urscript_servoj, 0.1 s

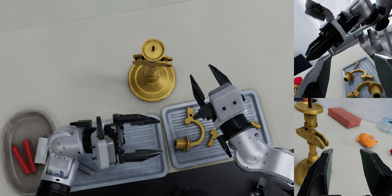R joints -26 -40 11 -51 58 53 -43, 316 -90 170, 95 26 -19, 29 -94 15, 36. L joints -35 41 -30 10 -45 -37 -71, 220 20 157, -16 -98 13, -90 9 -43, 54. Camera 142 50 822, 22 -4 -97, -19 -98 0
servoj([-0.4622, -0.6945, 0.1863, -0.8839, 1.0139, 0.9307, -0.7535]) # right
rq_move(143) # right
servoj([-0.6124, 0.7134, -0.5177, 0.1746, -0.7899, -0.6383, -1.2383]) # left
rq_move(85) # left

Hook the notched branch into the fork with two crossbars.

servoj([-0.4824, -0.8664, -0.0458, -0.8351, 1.3870, 1.1126, -0.7019]) # right
rq_move(144) # right
servoj([-0.6221, 0.6909, -0.5382, 0.1617, -0.7612, -0.6592, -1.2473]) # left
rq_move(82) # left
